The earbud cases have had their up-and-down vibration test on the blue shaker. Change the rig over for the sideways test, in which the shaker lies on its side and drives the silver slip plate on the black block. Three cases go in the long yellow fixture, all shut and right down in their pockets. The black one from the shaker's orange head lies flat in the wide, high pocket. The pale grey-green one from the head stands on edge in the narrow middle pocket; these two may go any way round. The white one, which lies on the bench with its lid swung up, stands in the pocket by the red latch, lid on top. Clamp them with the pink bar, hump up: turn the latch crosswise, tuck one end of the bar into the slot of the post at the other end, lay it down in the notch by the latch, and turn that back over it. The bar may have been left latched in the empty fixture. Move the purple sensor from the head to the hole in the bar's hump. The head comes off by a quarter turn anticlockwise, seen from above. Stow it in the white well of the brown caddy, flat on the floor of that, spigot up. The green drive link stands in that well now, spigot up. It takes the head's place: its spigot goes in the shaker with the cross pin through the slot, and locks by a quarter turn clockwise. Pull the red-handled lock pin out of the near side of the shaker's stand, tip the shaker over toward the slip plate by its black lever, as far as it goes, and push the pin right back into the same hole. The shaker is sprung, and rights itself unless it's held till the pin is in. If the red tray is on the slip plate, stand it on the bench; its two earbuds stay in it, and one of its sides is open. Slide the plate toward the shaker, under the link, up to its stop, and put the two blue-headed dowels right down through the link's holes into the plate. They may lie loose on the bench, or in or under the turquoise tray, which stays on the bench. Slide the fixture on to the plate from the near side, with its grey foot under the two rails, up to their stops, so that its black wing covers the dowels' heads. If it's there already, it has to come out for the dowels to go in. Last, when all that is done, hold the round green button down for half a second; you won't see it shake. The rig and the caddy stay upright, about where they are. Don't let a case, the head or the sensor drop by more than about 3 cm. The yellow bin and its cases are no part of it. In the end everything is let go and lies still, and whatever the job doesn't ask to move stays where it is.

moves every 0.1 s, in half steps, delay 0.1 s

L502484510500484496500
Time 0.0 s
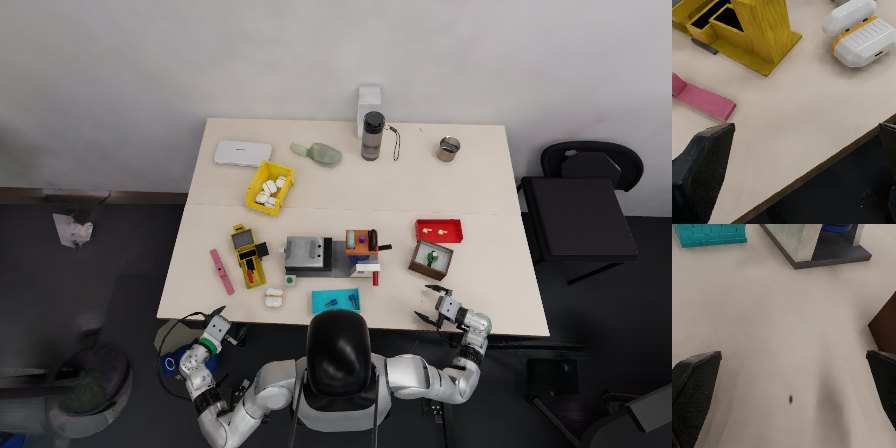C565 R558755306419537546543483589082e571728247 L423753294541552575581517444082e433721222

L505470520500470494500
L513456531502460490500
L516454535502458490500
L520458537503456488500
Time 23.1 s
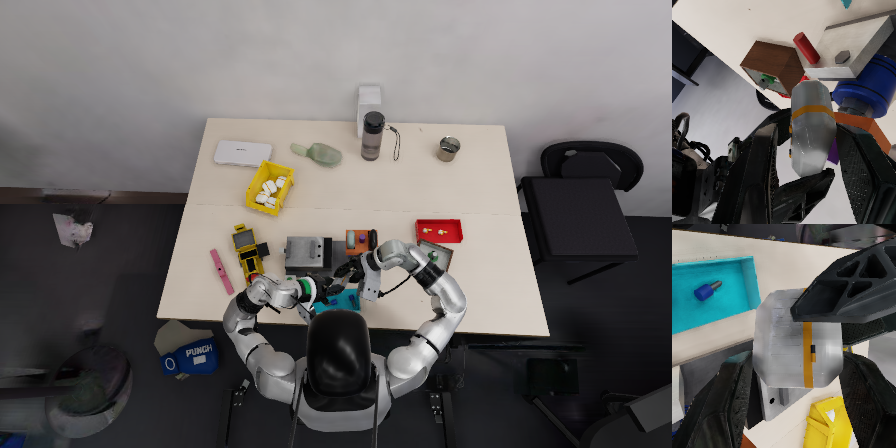C565 R499719310432571481427432508046e563697292 L500717308572564528436546561032e435714284

L500498502500498498478
L500498500500500498488
L500498500500500498489
L500498500500500498489
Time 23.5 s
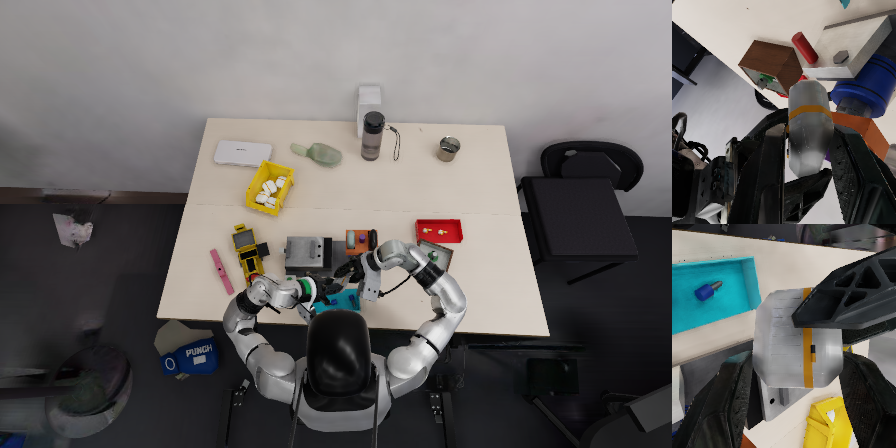C565 R499719310432571481427432508046e563697292 L500718308571564529435545561022e435714284

hold
hold
hold
hold
R500500500500500500514
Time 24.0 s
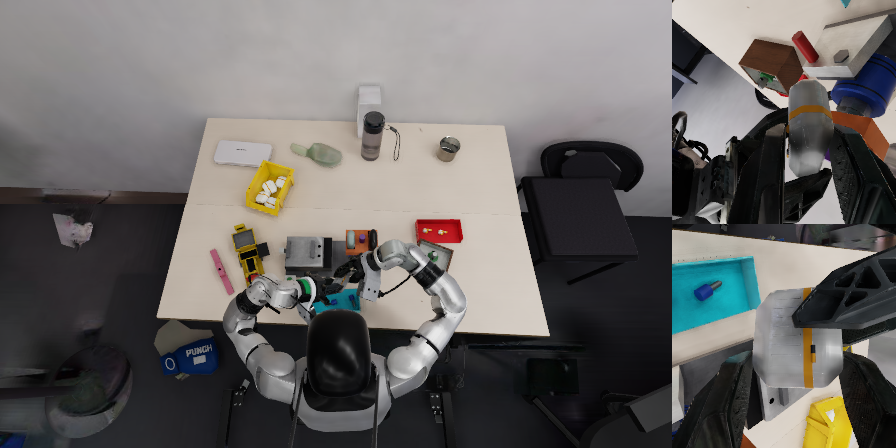C565 R499719310432571481427432508046e563697292 L500717308572563529435546561022e435714284

R500500500500500500511
R500500500500500500507
hold
hold
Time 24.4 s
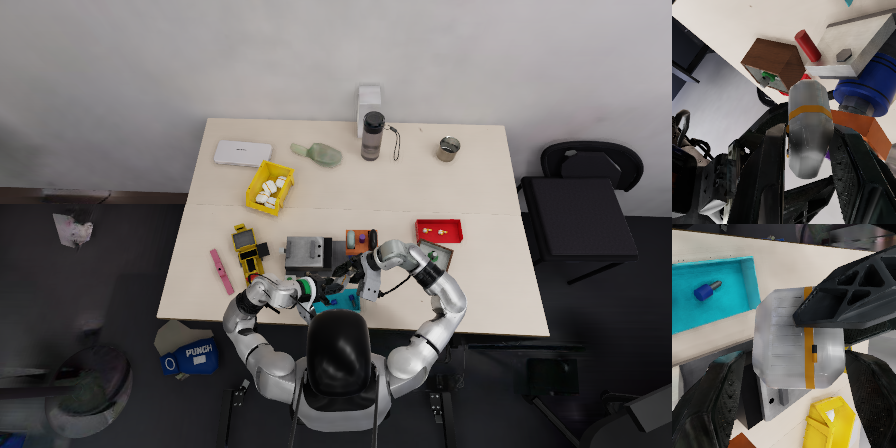C565 R499719310432571481427432508056e563697292 L500717308572563529436546561022e435714284

hold
R512488503
R524476505
R534466508
R534464508
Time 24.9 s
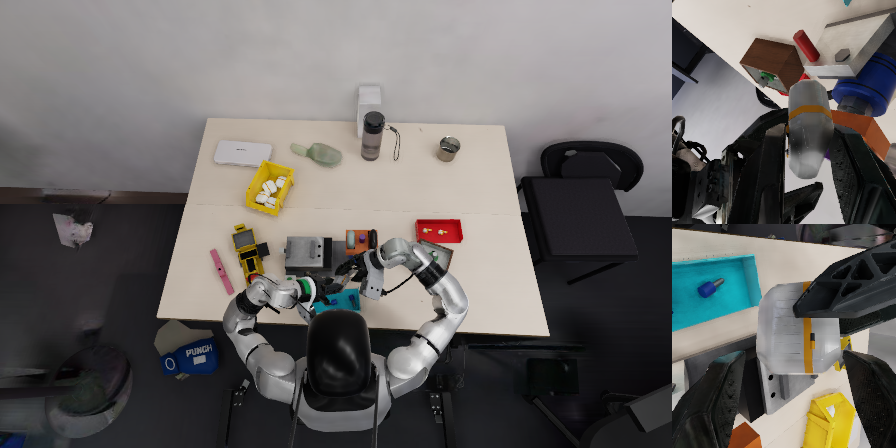C565 R502715311432571482427432509056e564696291 L500717308572563529435546561022e435714284

R522476505
R510488500e502486498
Re500486498 L473510511496490506490
L447520522493480512490
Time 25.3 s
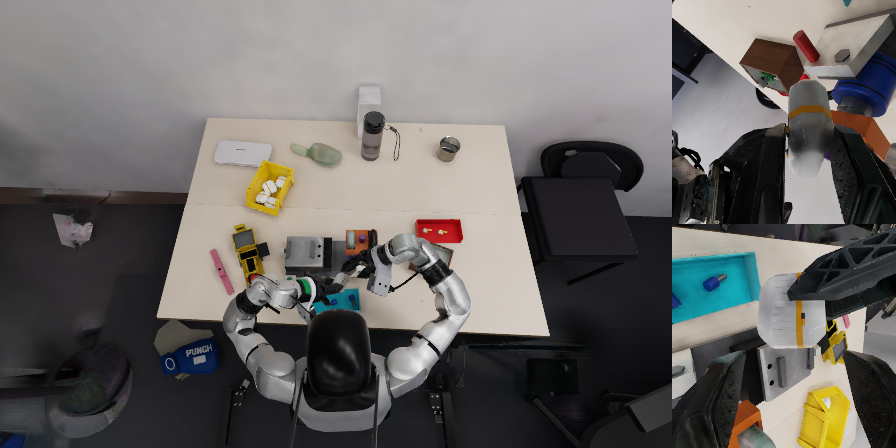C565 R505712312432571482427432508056e565694291 L499718309571564529434545560022e434714283

R500506500 L441522523491478512490
L439518525491478512490
L433518527491476512490
Re500486498 L435518525492478510490
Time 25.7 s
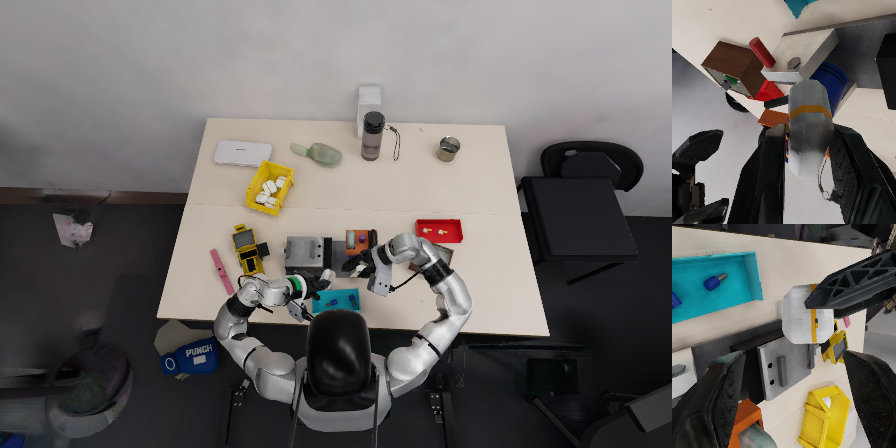C565 R505712312432571482427432508056e565693290 L487722313560572535422541547022e430712279

Re500484498 L435516527492478510490
L429514529492476510490
L429514529491476512490
L430514533492476510490
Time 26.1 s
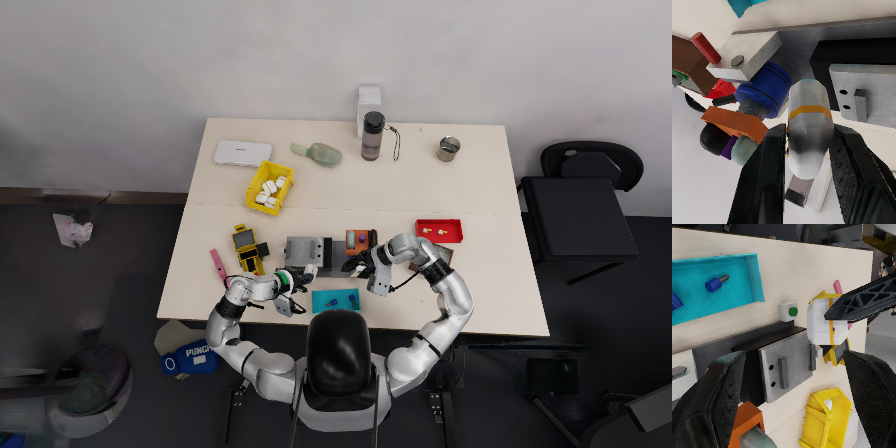C565 R505713312432571481427432508056e565691290 L475726318549578539414538534022e427710275

L428514537492474510490
L428514539493474512490
L428516543493472514490
L430518547495472514490
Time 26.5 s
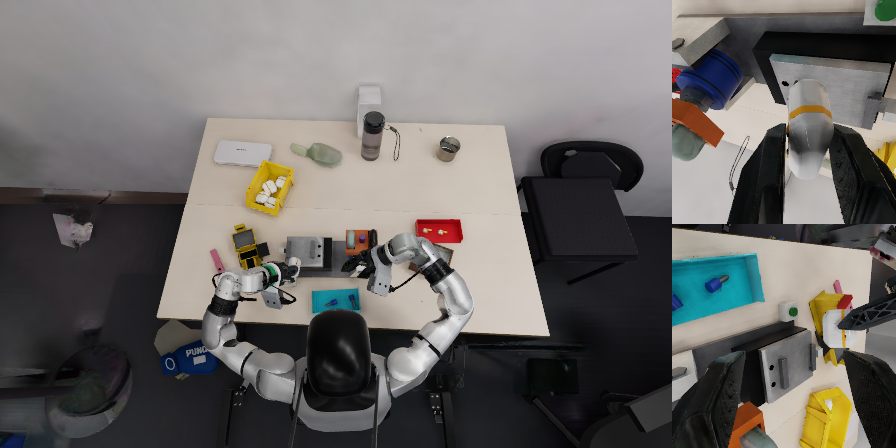C565 R505713312432571481427432508056e565691290 L464728324539582542408534519022e426708275

Re500486498 L432520545495474512490
Re500484498 L432522547493474512490e505486514
L430522549493472514490e509482518
R500504498 L434522545493472514490
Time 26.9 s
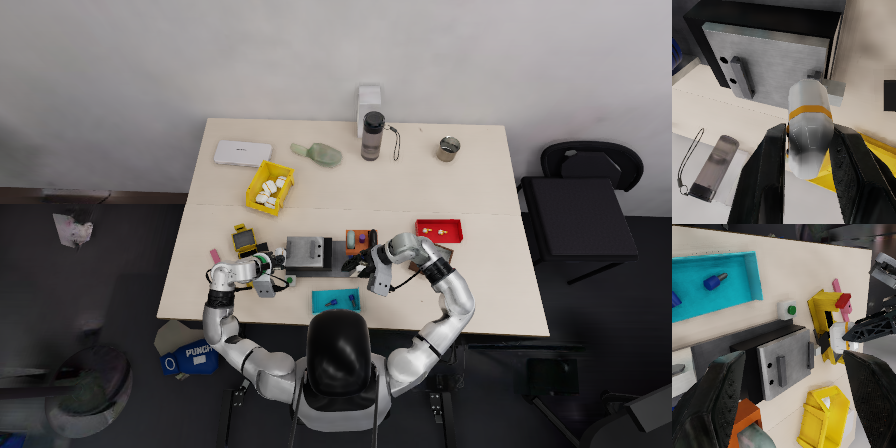C565 R505712312432571482427432508056e565689290 L453731333526586545404528503022e428707278

L432528541493472514490
L428530539493470516490
L434524533493474514490
L433530515491474516490
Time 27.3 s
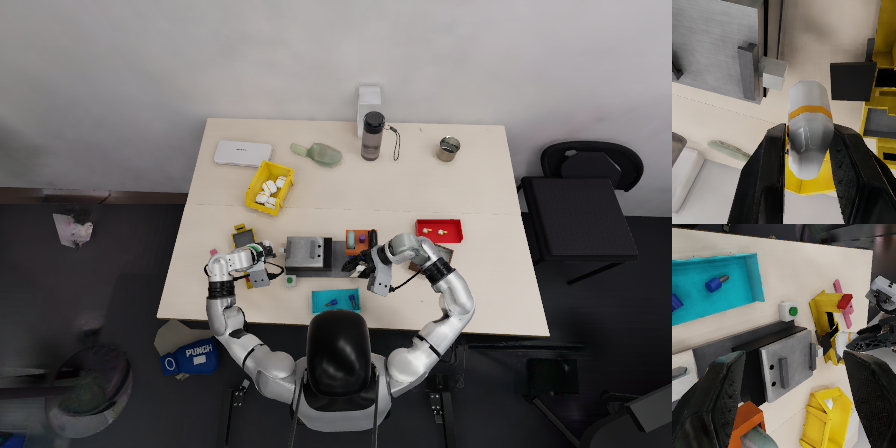C565 R505713312432571481427432509056e565689290 L442737340512589544403520486022e430705282

L432536501489474518490
L442534495491478516490e492490494
L459528488491484514490e489494487
L469526481491490514490
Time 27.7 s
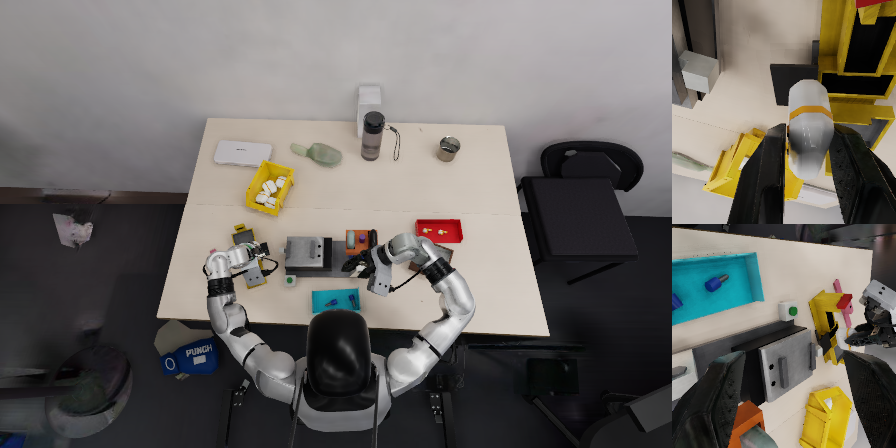C565 R505712312432571481427432509056e565689290 L432743339497592538404508472022e431705283

L485520481494496508490
L485512483498496506490
L487508487500496506490
L488504489500496504490
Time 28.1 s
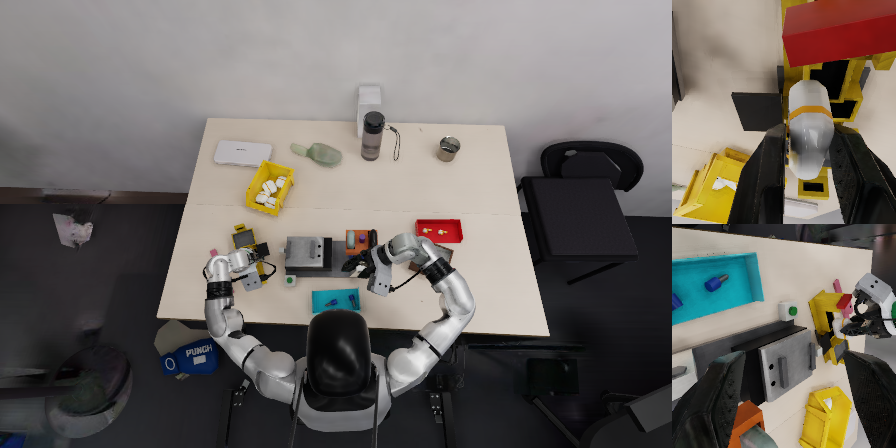C565 R505712312432571482427432509056e565689290 L430748335492594533405503469022e429706280

L490500494500496504490
L490500494
Re498490500 L490502494500498504490
Re498488498 L490502494
